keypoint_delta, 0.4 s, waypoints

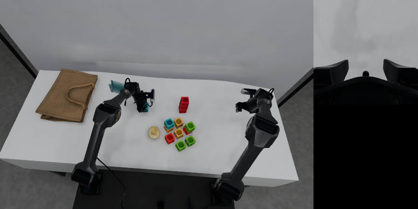R 522 970 528, 2 99 17, -99 0 11, 69. L -58 1071 606, 28 96 0, 3 -1 100, 54. Camera 1101, 1 86 50, 100 -2 0

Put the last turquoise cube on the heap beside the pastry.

R500500500504500499496500500 L499500501498501473500501525
